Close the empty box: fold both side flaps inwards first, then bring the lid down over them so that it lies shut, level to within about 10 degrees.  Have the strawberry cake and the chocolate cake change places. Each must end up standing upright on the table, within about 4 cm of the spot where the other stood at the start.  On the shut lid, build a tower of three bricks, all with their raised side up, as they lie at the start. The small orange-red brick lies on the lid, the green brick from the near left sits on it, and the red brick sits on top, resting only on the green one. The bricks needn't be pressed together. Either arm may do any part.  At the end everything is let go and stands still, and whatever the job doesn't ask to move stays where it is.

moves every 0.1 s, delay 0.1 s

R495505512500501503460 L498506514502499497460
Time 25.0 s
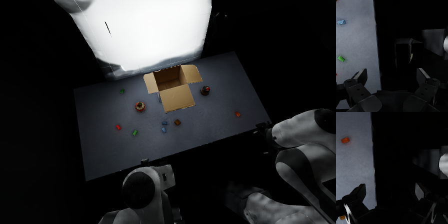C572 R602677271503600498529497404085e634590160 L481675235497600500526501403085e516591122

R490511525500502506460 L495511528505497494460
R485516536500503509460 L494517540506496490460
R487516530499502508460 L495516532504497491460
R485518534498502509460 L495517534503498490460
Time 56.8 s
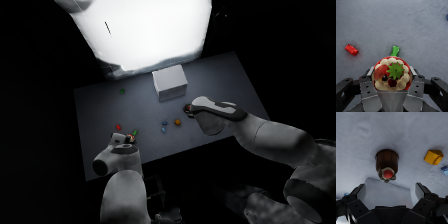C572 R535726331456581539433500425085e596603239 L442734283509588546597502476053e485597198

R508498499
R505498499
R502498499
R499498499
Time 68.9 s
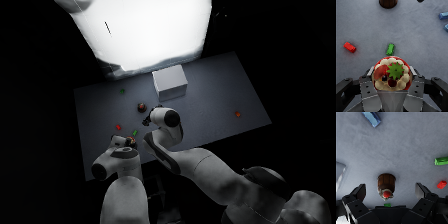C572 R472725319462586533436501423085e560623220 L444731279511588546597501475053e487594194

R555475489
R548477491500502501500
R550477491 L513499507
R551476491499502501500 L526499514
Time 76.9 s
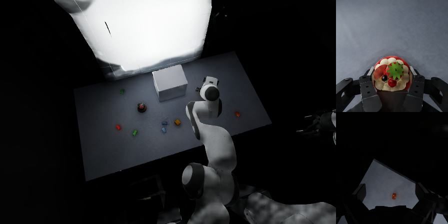C572 R661687293487599511435500424085e651589173 L562747368512587547597501474053e538656230

R499502500
hold
hold
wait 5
R513500505 L500500500500500500532
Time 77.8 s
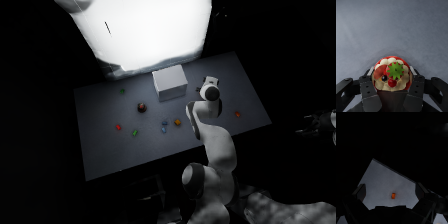C572 R660687292487599510435499424085e651589173 L562746368512587547597501474053e538656230

R525500508 L499500500499500500532
R536500512 L499500501499500500532
R543498516 L500499501500500499524
R533498515 L501499501500500499514
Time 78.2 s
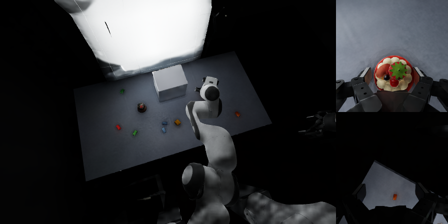C572 R667688293485598511435498424085e651589174 L562747368512588546597501474080e538656230

R521498513 L501498501500500499505
R510498511 L500484497
R505498509 L499470492
R504498508 L498460488
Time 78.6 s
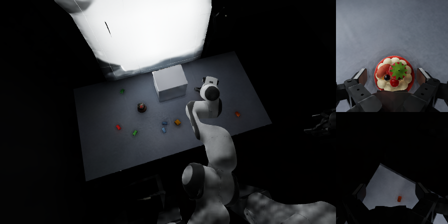C572 R671688295486598511435499424085e651588178 L562745368512587547597501474085e538654230

R505498506 L496452482
R504499503 L494450477
R503500501 L503457468497496500460
L512466461495493500460
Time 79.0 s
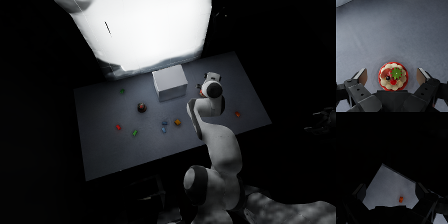C572 R672687296487599510435500424085e650588180 L562733367512587548597500476083e539646228

L524483456493488500463
L532496456492485499474
L535505457492482499484
L534509461493481500494
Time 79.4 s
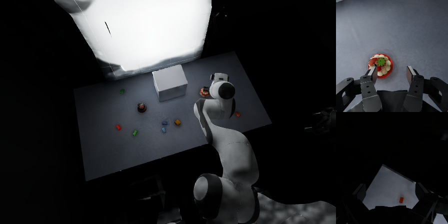C572 R673687296487599510435500424085e650588180 L572727357507589544599497489045e547637221

L530508466494482500500
L529507469495482500500
L529508472496481501500
L527509474496482501500
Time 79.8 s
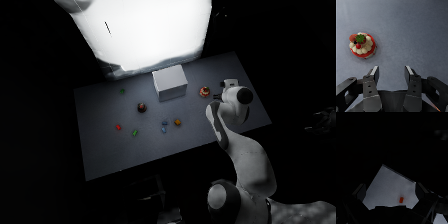C572 R673687296487599510435500424085e650588180 L583728347501592539600496509045e555637214

L530510475497482501500
L532511476498482501500
L535510478498481501500
L537510478498481502500
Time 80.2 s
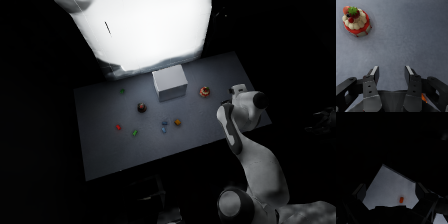C572 R673687296487599510435500424085e650588180 L593730338493594534596496528045e561639210

L536510481499482502500
L536510482499483502500
L536511482500483502500
L536515482500482503500
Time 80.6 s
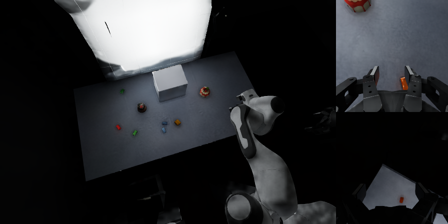C572 R673687296487599510435500424085e650588180 L605732331486595530589498546045e566644207

L534517484500483503500
L526516490501488502500
L517521497501492502500
L508524503501495502500
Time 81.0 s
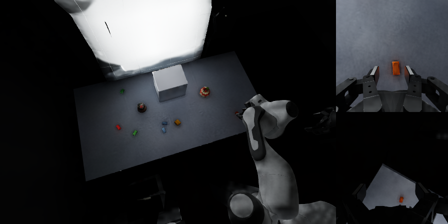C572 R672687296487599511435500424085e650588180 L614736325480594527580500559045e568651206

L504524505501497501500
L501522508
L500519508
L500516508
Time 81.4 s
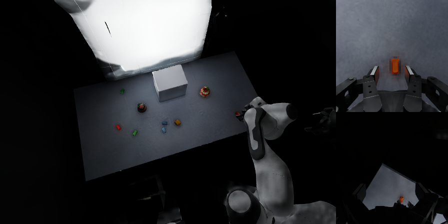C572 R672687296487599511435500424085e651588180 L614741325478594526578501562045e568656207

L501514507
L502513506
L502513506
L503513506
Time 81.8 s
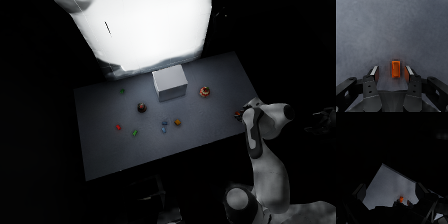C572 R672687296487599511435500424085e651588180 L613744326477594527578502562045e567658209

L503511505
L504509505
L504507504
L504505504
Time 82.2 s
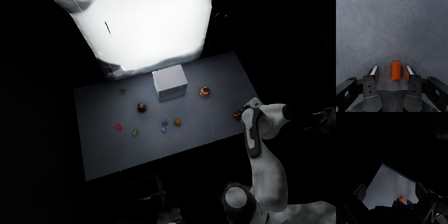C572 R672687296487599511435500424085e651588180 L613746326476593527578502562045e567660209

L504505503
L504505503
L504505503
L503504502
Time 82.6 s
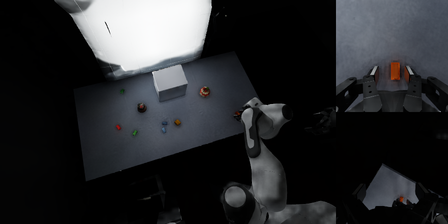C572 R672687296487599511435500424085e651588180 L613747326477594527578501562045e567661210

L502503502
L502501501
hold
hold
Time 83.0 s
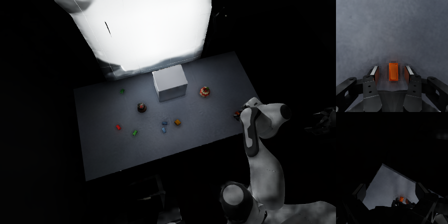C572 R672687296487599511435500424085e651588180 L614747327479594527579500562045e566661211

hold
hold
hold
hold
hold
L499499500
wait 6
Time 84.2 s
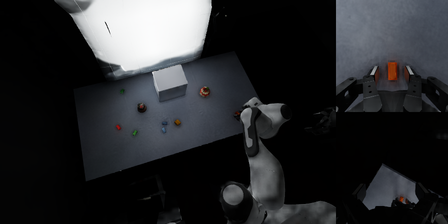C572 R672687296487599511435500424085e650588180 L614747327479594527579500561045e566661211

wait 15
L500499499500500500460
L499499499500500500460
L499500499500500501460
L499500499500499501469
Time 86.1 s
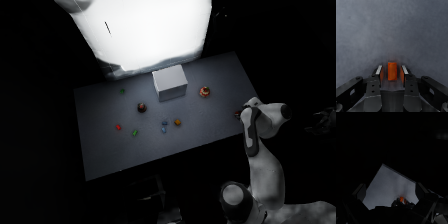C572 R672687296487599511435500424085e650588180 L614747327479594527579500561022e566661211

L499500499500499501479
L499500499500499501485
L499500499500499501485
L499500499500499501485
L500500499
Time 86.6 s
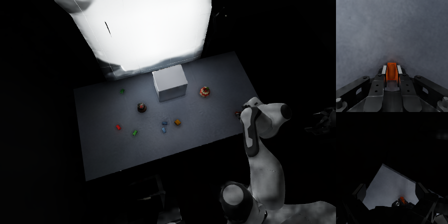C572 R672687296487599511435500424085e650588180 L614747327479594527579500561016e566661211

hold
hold
hold
L500486500
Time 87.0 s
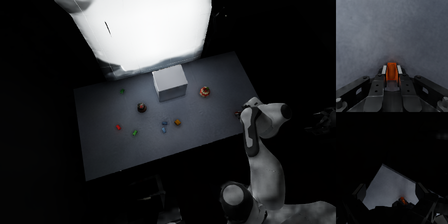C572 R672687296487599511435500424085e650588180 L614747327478594526579501562016e566661211

L498471501500500500490
L480462505500503499490
L462457508499506499490
L450463508498508499490
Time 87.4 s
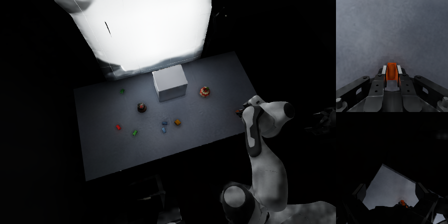C572 R672687296487599511435500424085e650588180 L611738329478593528580500561016e566655210

L446472505498508499490
L449480501498509499490
L453485499498509499490
L456486498498510499490
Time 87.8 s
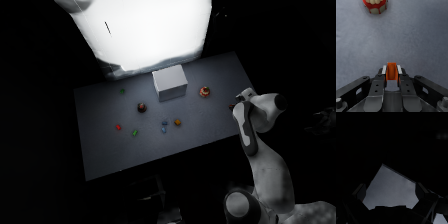C572 R672687296487599511435500424085e650588180 L595730334480594528583501556016e564644208

L458485499499510498490
L458483500499510498490
L457481502499510498490
L457480504499510498490
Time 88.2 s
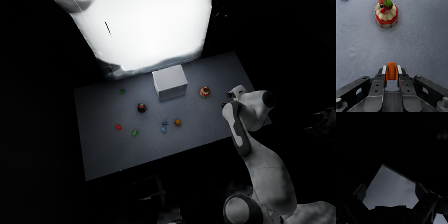C572 R672687296487599511435500424085e650588180 L584726335481594528586502551016e562636207

L456480505500510497490
L457480506500510497490
L458481505500510497490
L459482505500511497490
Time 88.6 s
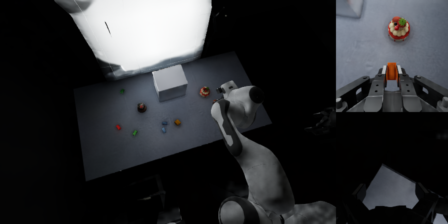C572 R672687296487599511435500424085e650588180 L568720338483594529590503544016e557628208

L461482506500511497490
L462482506500511497490
L462481506500511497490
L462481507501511497490
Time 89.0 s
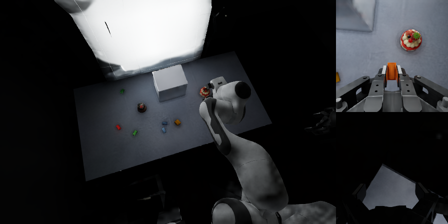C572 R672687296487599511435500424085e650588180 L556715340485594529592503538016e552623209

L465482507501510497490
L465482507501510497490
L465481508502510497490
L464481509502511497490
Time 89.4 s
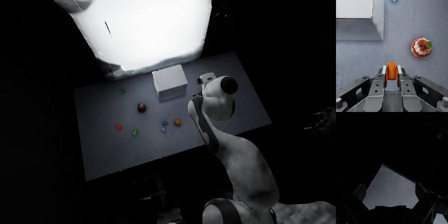C572 R672687296487599511435500424085e650588180 L543710343487595529595503532016e545619210

L463481510502511497490
L462482512502511497490
L463482513502510498490
L463484516502510498490
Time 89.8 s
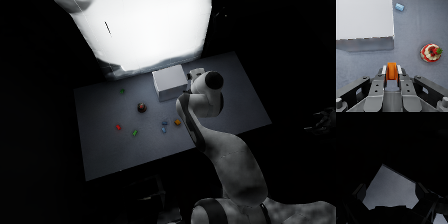C572 R672687296487599511435500424085e650588180 L530705345490595530597503525016e539616212

L464484520502510498490
L466485523502510498490
L466486526502510497490
L466487528502511497490
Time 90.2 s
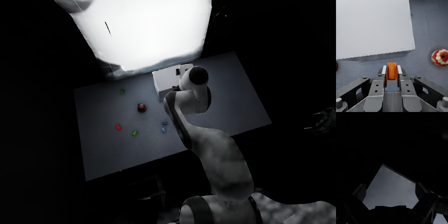C572 R672687296487599511435500424085e650588180 L515701350492595531598503517016e531615216

L467488530502510497490
L468492533502510497490
L471497533502509498490
L479501530502508498490
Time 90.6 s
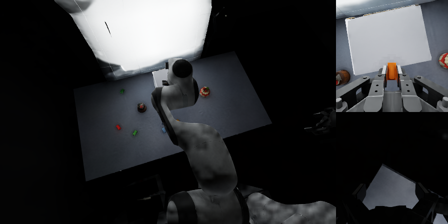C572 R672687296487599511435500424085e650588180 L503697355495595532599502510016e524616219

L486509528502507498490
L492514525502506498490
L495515523502505498490
L498512519502504498490
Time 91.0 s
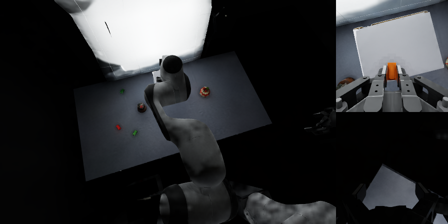C572 R672687296487599511435500424085e650588180 L499700360496595532600502506016e520621223

L500510517502503498490
L501509515502503498490
L502509514502503498490
L501509513502503497490
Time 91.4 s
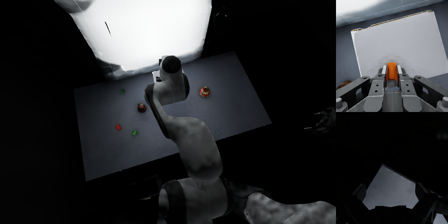C572 R672687296487599511435500424085e650588180 L498703361496595532600503506016e520624225

L501510513502503497490
L500510513503503497490
L500508512503503498490
L500505512503502498490
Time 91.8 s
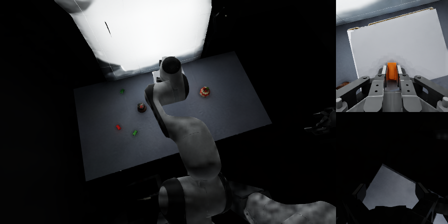C572 R672687296487599511435500424085e650588180 L498705362496595531600502505016e519625226

L500504512503502498490
L500504512503502498490
L500504511503502498490
L500504511503502498490
L500504510503502498490
L499504508
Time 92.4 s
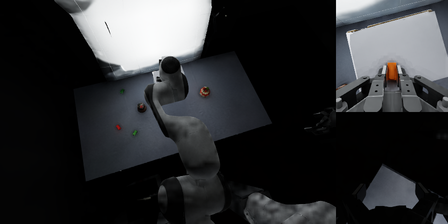C572 R672687296487599511435500424085e650588180 L499705363498594533600501504016e519626227

L500504505
L500504502
L501504500
L501504499
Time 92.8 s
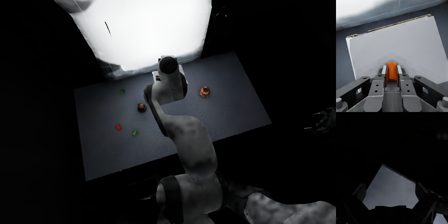C572 R672687296487599511435500424085e650588180 L498705365499594535600500503016e518627228

L501504498
L501504498
L500504499499500501530
L500504500499500500530
L500503500499500500529
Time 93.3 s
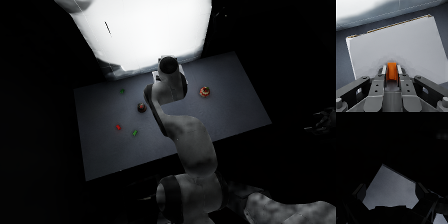C572 R672687296487599511435500424085e650588180 L498705365499594535600500503021e518627228

L500502499499500500520
L501501498499500500510
L503499497
L503485497
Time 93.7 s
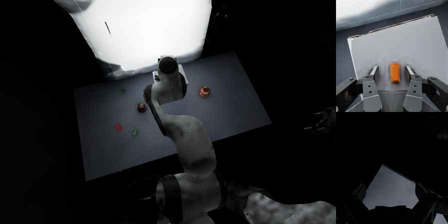C572 R672687296487599511435500424085e650588180 L498706366499594535600500503045e517628228

L503470497
L498461491499501500500
L491454483499502501500
L479465469498504501500
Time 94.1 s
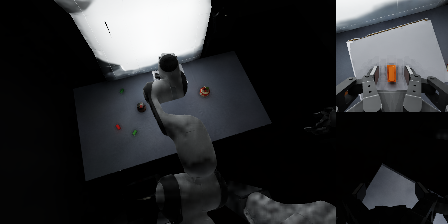C572 R672687296487599511435500424085e650588180 L499701367500593536600499502045e517626227

L471479457497506501500
L467493448496506501500
L467502444497507501500
L470506443498507500500
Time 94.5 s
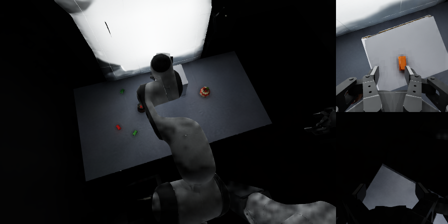C572 R672687296487599511435500424085e650588180 L491697360501594535600501497045e515620224

L474507443499508499500
L478509444499508498500
L480510444499508498500
L481510446500508498500
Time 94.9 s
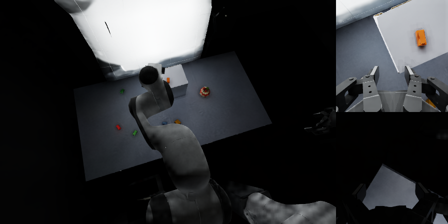C572 R672687296487599511435500424085e650588180 L480703347502595532599502488045e512612218

L482511447500508498500
L482512448501508498500
L482512449501508498500
L482513449501508498500
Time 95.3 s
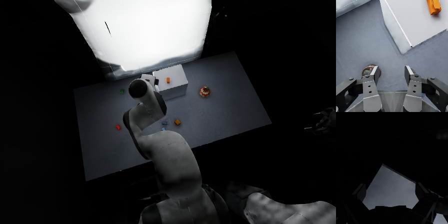C572 R672687296487599511435500424085e650588180 L473710337504595532598502480045e508608215

L481512449501508498500
L482512450501508498500
L482511450501508498500
L482511451501508498500
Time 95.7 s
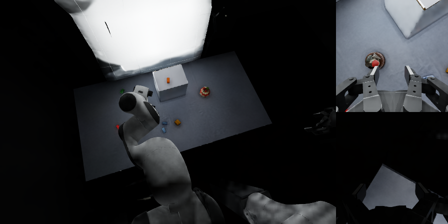C572 R672687296487599511435500424085e650588180 L465717326508595531596501472045e504605212

L482511452501507498500
L482511452501507499500
L482512452502508499500
L483511453502508499500
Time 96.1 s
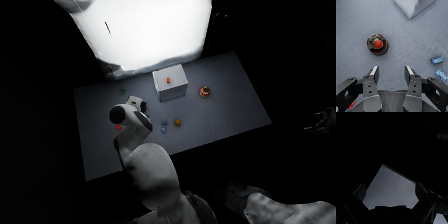C572 R672687296487599511435500424085e650588180 L457724315511595530594500465045e499604210

L483512453502508499500
L483512454501508499500
L484511456501507499500
L485514459502507499500
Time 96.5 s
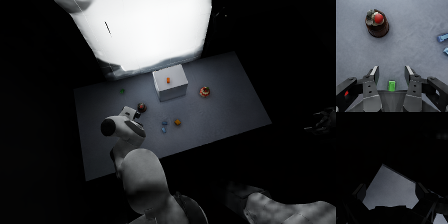C572 R672687296487599511435500424085e650588180 L450731304514595529591500458045e494603209

L488515463502506499500
L493511470502505500500
L498513479501503501500
L502515487
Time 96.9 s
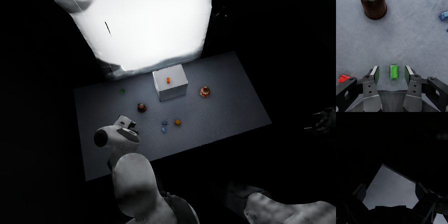C572 R672687296487599511435500424085e650588180 L446736296516594530588499453045e490604208

L504517492500502501500
L503512493
L501510494
L500507497
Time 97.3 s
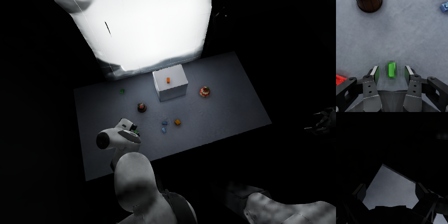C572 R672687296487599511435500424085e650588180 L447742295517594529587499451045e489605210

L500506499
L500506500
L500506500
L499507500
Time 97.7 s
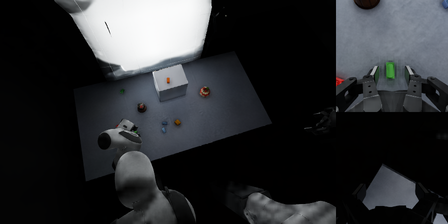C572 R672687296487599511435500424085e650588180 L447744295517594529587499451045e489607212

L499506500
L498503500
hold
L498497499
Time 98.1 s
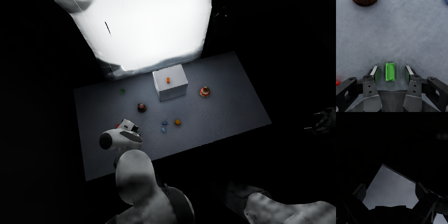C572 R672687296487599511435500424085e650588180 L447747295517594529587499451045e488608213

L499496499
L499495499
L500496498
L500496498
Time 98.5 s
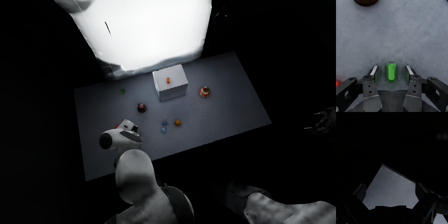C572 R672687296487599511435500424085e650588180 L447747295516594529587500451045e488609213

L501496498
L501496498
L502496498
L502497497
L502498497
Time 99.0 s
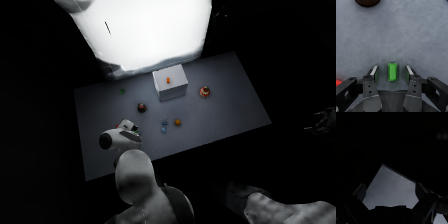C572 R672687296487599511435500424085e650588180 L446747296516594530587501451045e488608213

L502499496
L502500496
L501500497
hold
